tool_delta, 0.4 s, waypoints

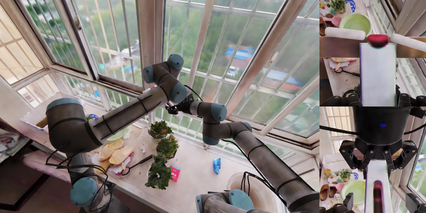R 86 587 559, -61 50 62, 71 0 70, 88. L 26 604 618, -18 97 18, 71 0 71, 52. Camera 1431, 2 74 67, 100 -3 0

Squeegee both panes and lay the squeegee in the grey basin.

R488499536501501500500 L500500500500500500459
